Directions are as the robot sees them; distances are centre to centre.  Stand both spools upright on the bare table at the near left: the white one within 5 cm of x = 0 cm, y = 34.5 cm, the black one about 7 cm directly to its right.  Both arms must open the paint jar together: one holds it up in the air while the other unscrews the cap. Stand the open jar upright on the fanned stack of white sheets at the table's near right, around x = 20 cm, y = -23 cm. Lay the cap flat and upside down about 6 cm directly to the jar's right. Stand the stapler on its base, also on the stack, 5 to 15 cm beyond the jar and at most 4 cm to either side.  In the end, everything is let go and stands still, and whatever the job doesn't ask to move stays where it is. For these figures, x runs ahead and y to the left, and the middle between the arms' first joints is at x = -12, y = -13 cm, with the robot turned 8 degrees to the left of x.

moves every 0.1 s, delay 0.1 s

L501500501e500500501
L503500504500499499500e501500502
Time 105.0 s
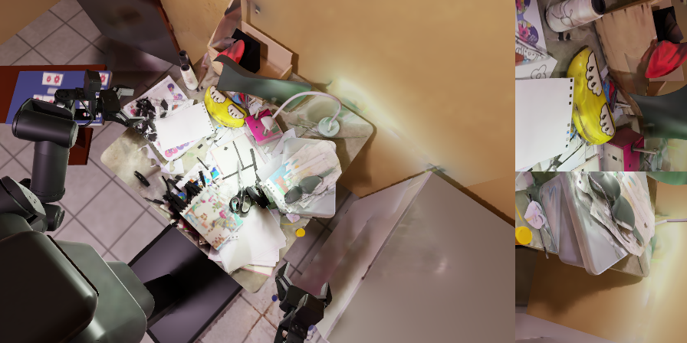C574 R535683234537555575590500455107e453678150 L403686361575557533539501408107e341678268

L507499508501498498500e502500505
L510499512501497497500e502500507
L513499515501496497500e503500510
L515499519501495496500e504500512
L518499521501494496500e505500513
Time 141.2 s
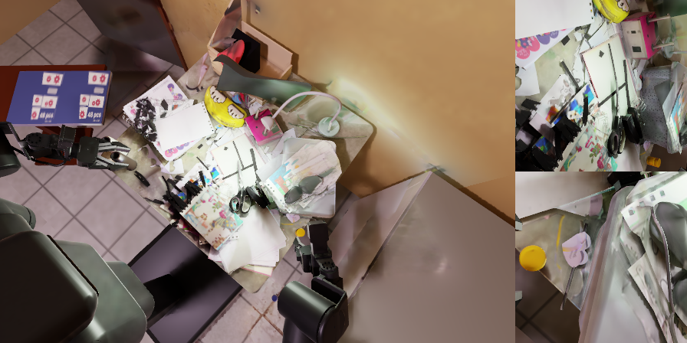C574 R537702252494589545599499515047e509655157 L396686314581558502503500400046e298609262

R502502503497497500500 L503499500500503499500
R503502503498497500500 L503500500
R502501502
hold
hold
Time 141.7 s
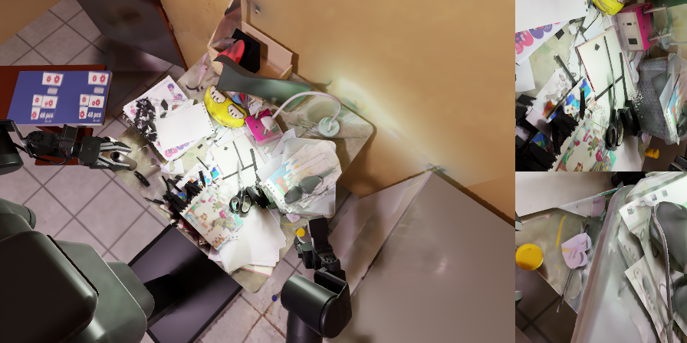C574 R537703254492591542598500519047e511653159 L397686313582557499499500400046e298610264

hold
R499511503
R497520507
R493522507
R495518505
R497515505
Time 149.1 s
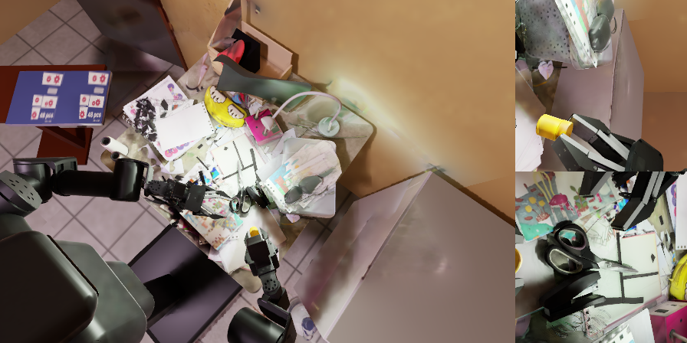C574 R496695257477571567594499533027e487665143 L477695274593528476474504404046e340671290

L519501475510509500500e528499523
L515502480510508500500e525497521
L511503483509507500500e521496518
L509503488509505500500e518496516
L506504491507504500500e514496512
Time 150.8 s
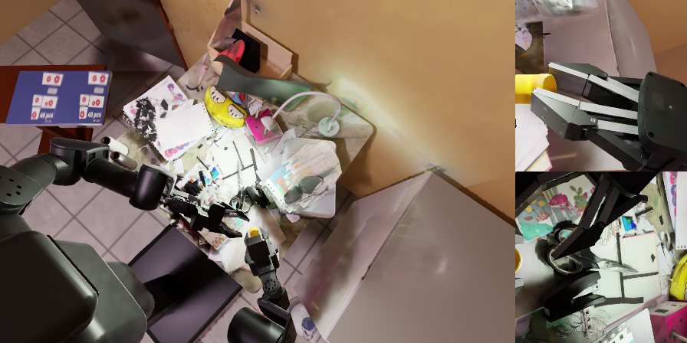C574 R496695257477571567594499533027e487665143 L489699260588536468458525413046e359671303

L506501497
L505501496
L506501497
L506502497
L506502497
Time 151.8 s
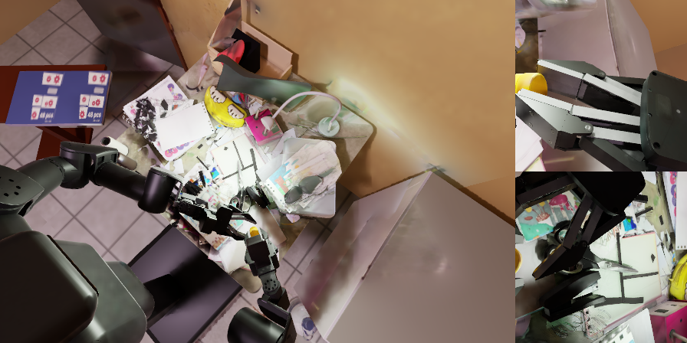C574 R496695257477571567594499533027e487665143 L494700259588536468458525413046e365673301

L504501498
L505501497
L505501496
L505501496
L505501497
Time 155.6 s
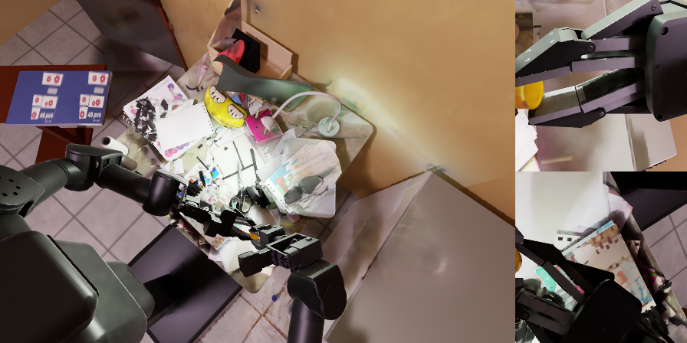C574 R496695255450584519477466591027e511654163 L497702257587536467457525413027e367674300

R501497500502481494490e514487519
R501496500502482494490e516483518
R502492498502486495490
R502490498501491497490 L500502502
R502487496500495498490
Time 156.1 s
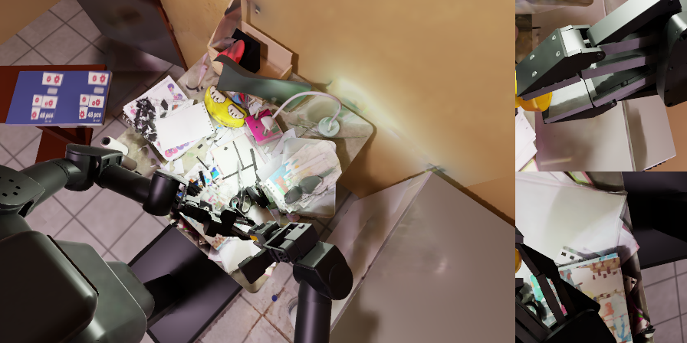C574 R496692254455589507448467579027e517650171 L498701257588536468458526413027e367674300

R503483496501497499490e513476496 L499501498
R503488497e512479495 L499501498
R505495498 L499500498
hold
hold
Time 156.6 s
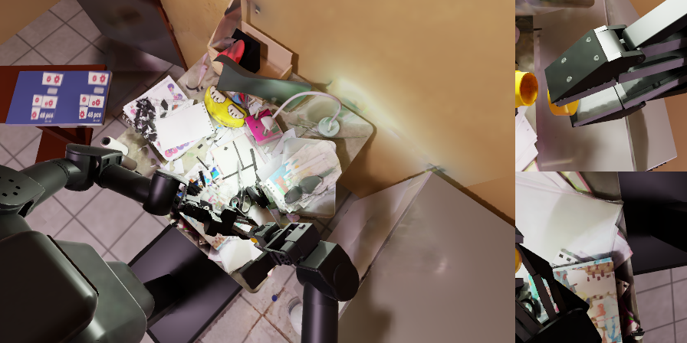C574 R496688252455589506445467576027e520644170 L498701257588536468458526413027e367674300

hold
R502500499506498495490 L499503498498500501490
R503501498512496491490 L498506496496500501490
R502502496515496490490 L497507496496500501490
R502502495515496491490 L498507495496499501490
R502502494514495491490 L499506495496499501490
R502502495514495490490 L498507495496499501490
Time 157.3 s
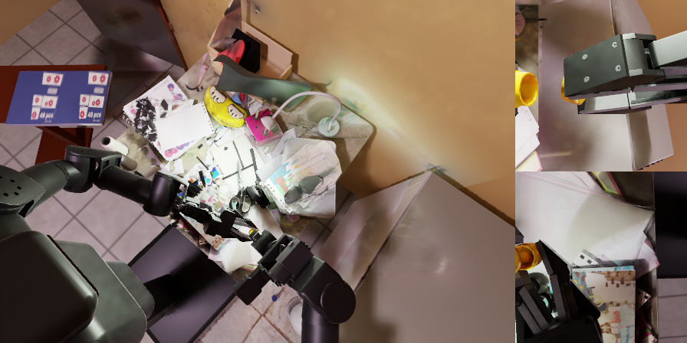C574 R498688252469592525434460564027e519642161 L496704255587536466457520412027e367675299

R501501495515495490490 L498506496496499501490
R501501494515495490490 L498507496496499502490
R502502494514495490490 L499506496496499501490
R501502494513495491490 L499507495496499501490
R501502494514495491490 L498507495495500502490
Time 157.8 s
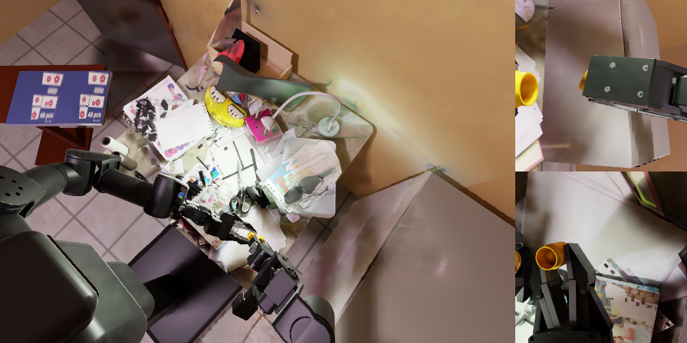C574 R499689250482586547421459545027e515636148 L495708253587535464458513410027e366676297

R501502494514495490490e492467468 L498507495495500501490
R500503493513495490490 L498507496496499501490
R498504492513495490490 L497508494496499502490
R496505492507497495490 L499504497
R494508490505496496490 L500504498498499500490
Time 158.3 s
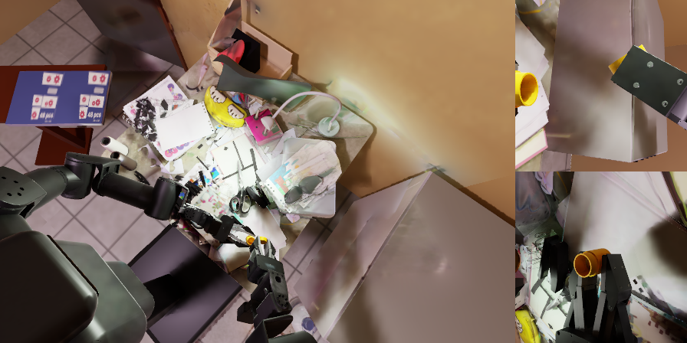C574 R501689250492573568411464529027e513617136 L494711251586535462458506410027e365677295

R500503495510496493490 L500505498
R496507491505496495490 L500505498498500501490
R496506492506497496490 L500505498
R501501497509497494490 L501504499
R500503495508497495490 L500505499499499500490
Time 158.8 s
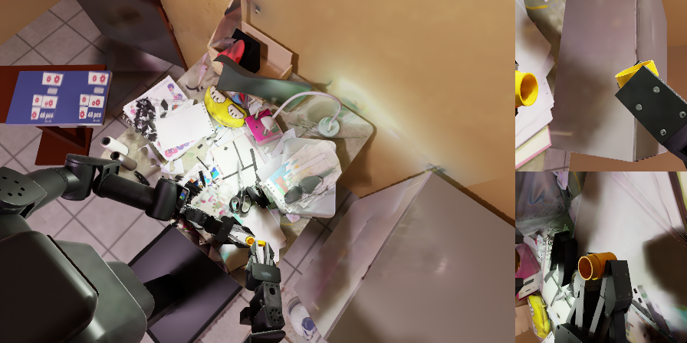C574 R501689248495563578406470518027e515601138 L494714250585535462458503409027e365678293

R500503497505499497490 L500503498
R501504496504499497490 L500504498
R501502498507498495490 L500504498499500500490
R501503497508498495490 L500505498
R500504496506498497490 L500504497
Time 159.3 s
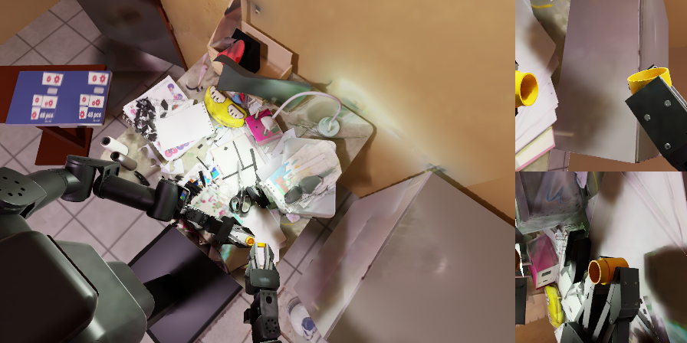C574 R501689247496552585403477510027e515603137 L493716250586535462459502409027e365678293

R501504496506498496490 L500504497498500500490
R502503497507498495490 L499505497
R501504496508498495490 L499506498
R501503497507498496490 L500504498
R501504496509497495490 L500503498
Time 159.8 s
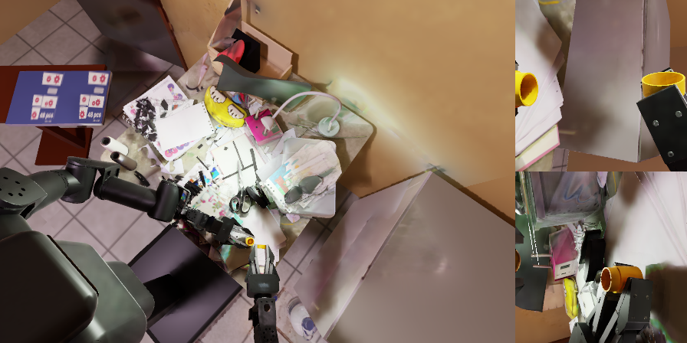C574 R501690246496540591401485503027e513608135 L493718250586534461459501409027e365679292

R502502496513496491490 L500503498
R502505495507498495490 L500502498499500500516
R501505497 L500501498499500500516
L500500499499500500513
hold
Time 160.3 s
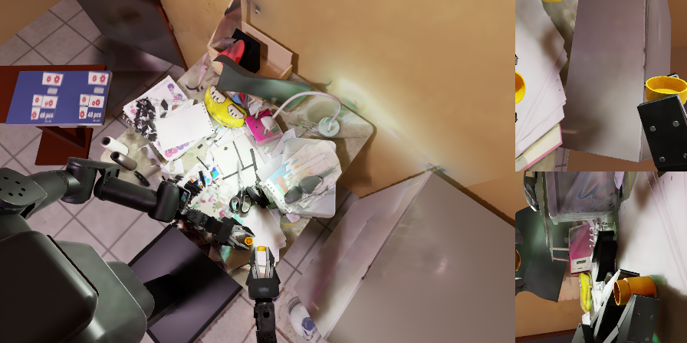C574 R502690245495529595400492497027e511615133 L493719249586534461458500409039e365679291

hold
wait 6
R500500499503499498490 L498495501
R501500499505499497490 L496489502499500501500
R501502498505499497490 L494487504
R500502498505498497490 L493487505499499501500
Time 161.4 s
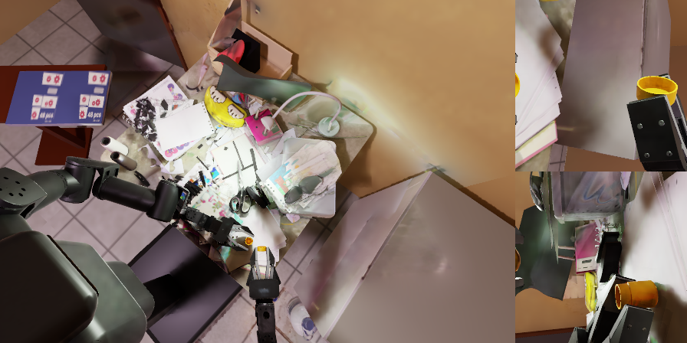C574 R502690245495525597400496496027e511617132 L492716249585534460458498409041e364678292

R501502498505499497490 L493488505
R501502498504499497490 L495490504
R500501498 L498490504495499502500
R500501499 L500488504490499505500
L501488505490499505500
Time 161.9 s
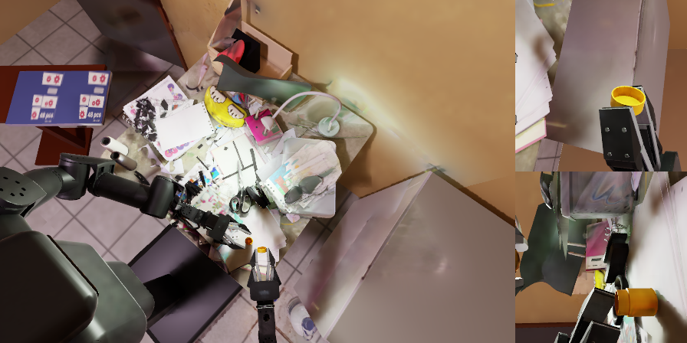C574 R502690244494519598400501493027e509622131 L490710250585534459460491409041e361677294

L504487505489499505500
L507487504486498507500
L509485504485498507500
L509485504485498507500
L509487505485498507500
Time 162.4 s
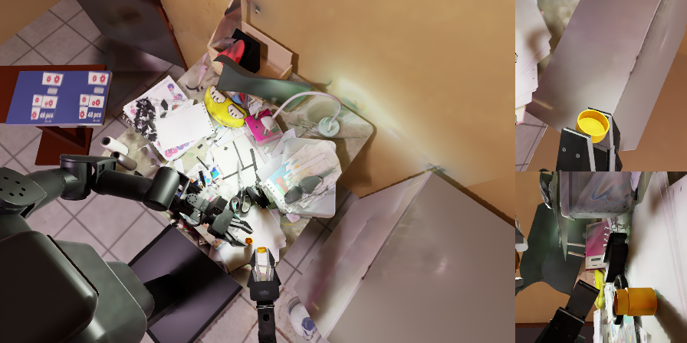C574 R502691244493519598400501493027e509622131 L492704251581533452465463414041e364678294

L509488505485498507500
L509488505485498508500
L509488505485498508500
L509487506485498507500
L508489506486498507500
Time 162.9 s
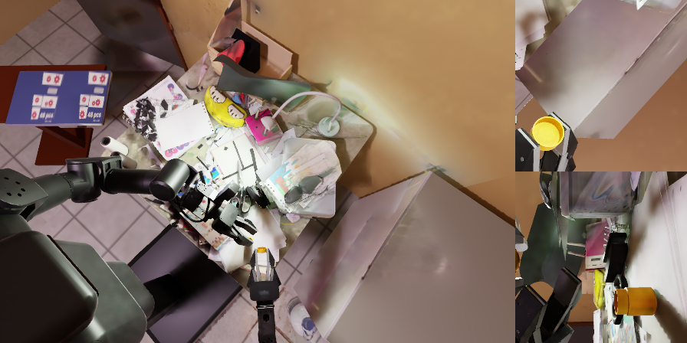C574 R502691244493519598400501493027e509622131 L496698252578530445474435429041e370679292

L506493505492498504500
L506494504493499504500
L505493502490499506500
L506492504491498505500
L505493503492499504500
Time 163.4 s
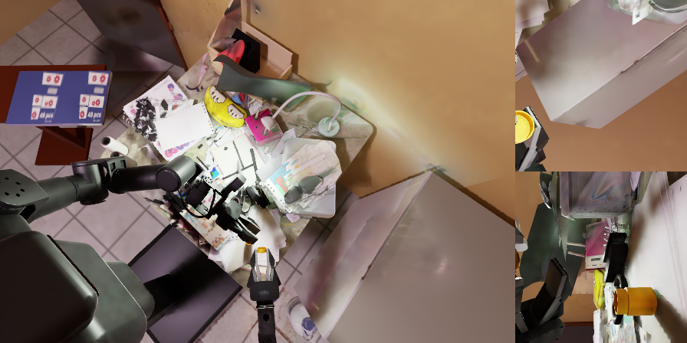C574 R502691244493519598400501493027e509622131 L499694254577526441483420442041e375680290

L505494502492499504500
L505494503492499504500
L504495502493499504500
L504496503494499503500e504497506
L503495502494500503500e503496508
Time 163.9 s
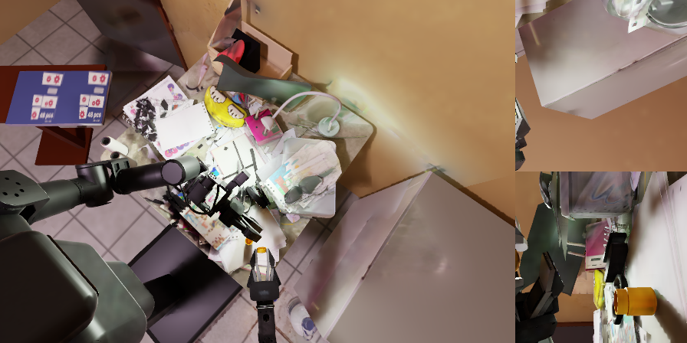C574 R502691244493519598400501493027e509622131 L501691254576522439490411455041e378680289

L502498502496500503500
L502498501496500503500
L502497501495499503500
L502497502496499502500
L502497501496500502500e502497506
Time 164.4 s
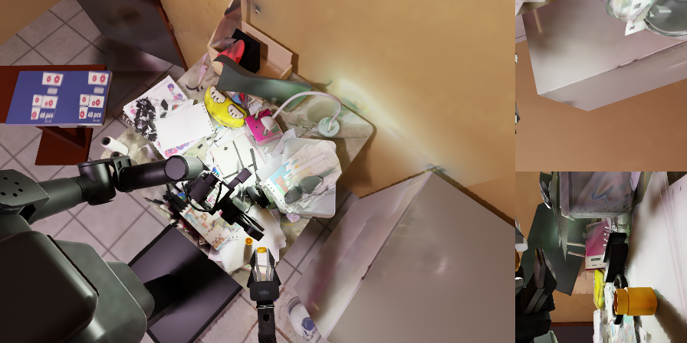C574 R502691244493519598400501493027e509622131 L502689255575520438495407464041e380679291

L502497501495500503500e503496508
L502498502495500503500
L502498501495499503500
L503498501495499503500
L503497501496500503500
